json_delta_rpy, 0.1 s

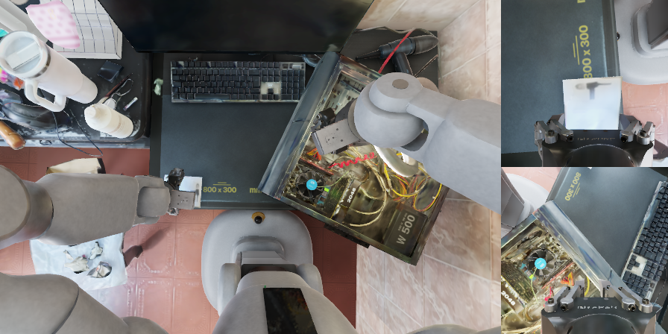R 408 -92 283, 6 13 -99, 91 41 11, 23. L 270 261 62, 4 -5 -100, -99 10 -5, 87. Camera 295 74 971, 5 -2 -100, 2 -100 2

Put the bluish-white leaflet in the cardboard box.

{"left": {"position": {"x": -0.2, "y": 8.5, "z": 1.9}, "rotation": {"roll": -1.9, "pitch": -1.4, "yaw": 0.0}, "grip": 0.83}}
